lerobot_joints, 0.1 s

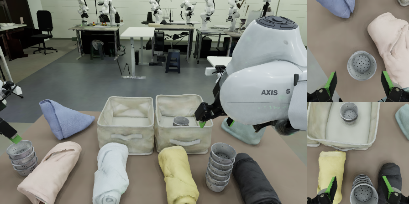R joints 9 -37 19 -150 6 137 15, 403 -207 212, 42 7 -91, 17 -99 0, 87. L joints -8 -44 21 -161 3 133 38, 378 450 156, 30 -17 -94, -51 -86 0, 86. Camera -103 -22 562, 88 2 -48, 3 -100 2
{"right_j1.pos": 9.1, "right_j2.pos": -37.2, "right_j3.pos": 19.1, "right_j4.pos": -150.4, "right_j5.pos": 6.1, "right_j6.pos": 137.0, "right_j7.pos": 15.3, "right_grip.pos": 100, "left_j1.pos": -7.8, "left_j2.pos": -44.4, "left_j3.pos": 21.2, "left_j4.pos": -160.6, "left_j5.pos": 3.4, "left_j6.pos": 133.4, "left_j7.pos": 37.8, "left_grip.pos": 99}

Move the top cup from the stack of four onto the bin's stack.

{"right_j1.pos": 10.8, "right_j2.pos": -42.6, "right_j3.pos": 18.1, "right_j4.pos": -153.5, "right_j5.pos": 7.1, "right_j6.pos": 134.7, "right_j7.pos": 14.7, "right_grip.pos": 100, "left_j1.pos": -7.8, "left_j2.pos": -44.4, "left_j3.pos": 21.2, "left_j4.pos": -160.6, "left_j5.pos": 3.4, "left_j6.pos": 133.4, "left_j7.pos": 37.8, "left_grip.pos": 99}
